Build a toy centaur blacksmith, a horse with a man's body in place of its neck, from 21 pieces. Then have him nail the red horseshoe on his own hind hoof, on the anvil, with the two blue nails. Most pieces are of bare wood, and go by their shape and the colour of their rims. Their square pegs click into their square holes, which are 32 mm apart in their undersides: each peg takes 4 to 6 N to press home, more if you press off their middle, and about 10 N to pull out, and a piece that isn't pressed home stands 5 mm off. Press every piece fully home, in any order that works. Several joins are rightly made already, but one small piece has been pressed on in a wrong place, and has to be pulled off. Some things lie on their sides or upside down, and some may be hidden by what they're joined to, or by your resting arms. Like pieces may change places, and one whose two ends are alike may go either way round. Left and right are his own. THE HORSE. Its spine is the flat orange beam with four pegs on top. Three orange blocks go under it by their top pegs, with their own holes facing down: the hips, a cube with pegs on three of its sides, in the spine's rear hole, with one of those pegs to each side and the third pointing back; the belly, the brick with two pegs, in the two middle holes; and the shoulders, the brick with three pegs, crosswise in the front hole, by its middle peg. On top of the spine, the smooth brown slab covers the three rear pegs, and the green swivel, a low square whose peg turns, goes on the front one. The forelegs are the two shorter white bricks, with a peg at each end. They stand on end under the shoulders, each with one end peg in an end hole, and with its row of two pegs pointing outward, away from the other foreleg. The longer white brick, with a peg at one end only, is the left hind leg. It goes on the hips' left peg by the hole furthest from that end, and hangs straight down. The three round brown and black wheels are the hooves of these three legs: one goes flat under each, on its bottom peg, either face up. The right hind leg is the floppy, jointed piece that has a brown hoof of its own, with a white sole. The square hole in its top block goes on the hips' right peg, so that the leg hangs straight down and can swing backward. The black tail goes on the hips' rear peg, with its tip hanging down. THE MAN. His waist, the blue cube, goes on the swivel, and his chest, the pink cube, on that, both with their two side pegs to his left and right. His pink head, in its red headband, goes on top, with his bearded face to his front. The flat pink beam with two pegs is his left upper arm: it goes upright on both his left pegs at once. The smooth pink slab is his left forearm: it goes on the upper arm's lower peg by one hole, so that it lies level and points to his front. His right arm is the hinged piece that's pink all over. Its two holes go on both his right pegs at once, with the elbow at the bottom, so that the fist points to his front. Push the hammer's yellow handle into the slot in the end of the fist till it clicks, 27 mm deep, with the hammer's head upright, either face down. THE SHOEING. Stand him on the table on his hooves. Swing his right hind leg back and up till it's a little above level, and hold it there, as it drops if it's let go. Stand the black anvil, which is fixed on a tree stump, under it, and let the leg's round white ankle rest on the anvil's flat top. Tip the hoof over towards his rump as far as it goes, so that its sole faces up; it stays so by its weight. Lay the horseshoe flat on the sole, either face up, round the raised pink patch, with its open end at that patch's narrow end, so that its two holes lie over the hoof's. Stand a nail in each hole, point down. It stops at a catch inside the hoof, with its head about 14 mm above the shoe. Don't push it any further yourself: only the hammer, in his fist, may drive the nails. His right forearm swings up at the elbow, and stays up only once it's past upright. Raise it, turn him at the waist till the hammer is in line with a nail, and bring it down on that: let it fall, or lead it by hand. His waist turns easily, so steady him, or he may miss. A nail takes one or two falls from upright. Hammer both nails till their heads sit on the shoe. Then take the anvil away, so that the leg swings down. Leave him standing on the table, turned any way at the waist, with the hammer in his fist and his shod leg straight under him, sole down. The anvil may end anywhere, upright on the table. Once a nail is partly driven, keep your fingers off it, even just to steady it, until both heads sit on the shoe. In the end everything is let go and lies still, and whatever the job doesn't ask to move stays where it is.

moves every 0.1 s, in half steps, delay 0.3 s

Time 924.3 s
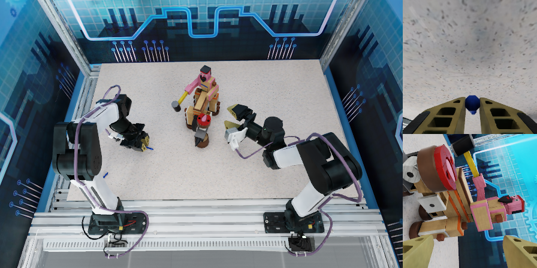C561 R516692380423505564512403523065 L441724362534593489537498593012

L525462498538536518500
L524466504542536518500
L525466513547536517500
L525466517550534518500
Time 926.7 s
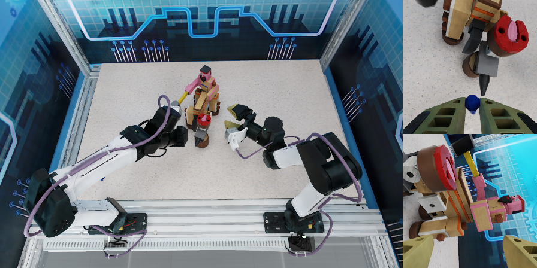C561 R516692380423505564512403523065 L481695361532577555595475480012

L545416530565534501500
L546414527565534498500
L555418541560528497500
L559428548552524495500
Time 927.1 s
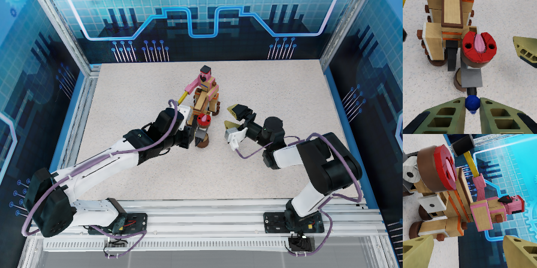C561 R516692380423505564512403523065 L488691362540567562589485458012

L560438552543518494500
L550438544537512491500
L546426542534508486500
L542418544530506481500
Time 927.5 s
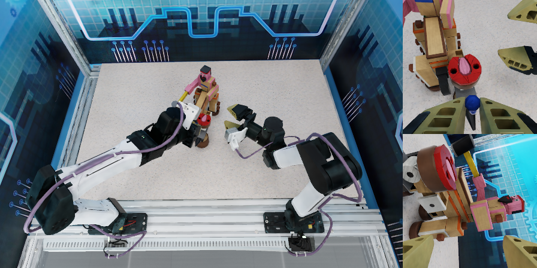C561 R516692380423505564512403523065 L494688366547558567583498444012

L541424542526504481500
L536432538524502482500
L533436536522502483500
L530436535522500483500
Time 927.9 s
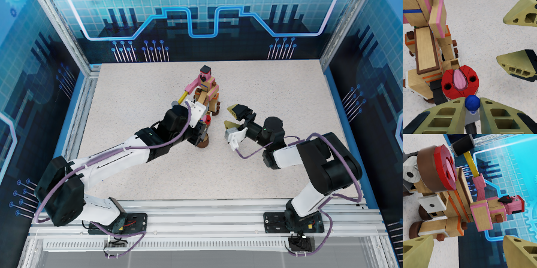C561 R516692380423505564512403523065 L498689369549556567580502440012

L531434537522500483500
L528434537522500483500
L526432533522500483500
L521432529522500483500
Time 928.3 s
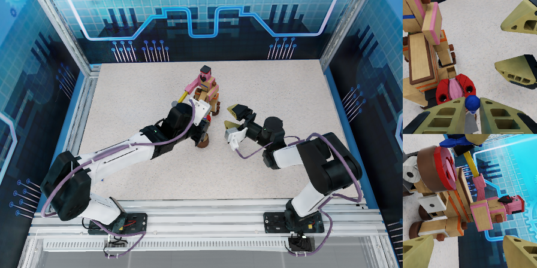C561 R516692380423505564512403523065 L501690371549556567579503439012

L517432527522500483500
L516432525522500483500
L516434525521500484500
L516434525521498484500
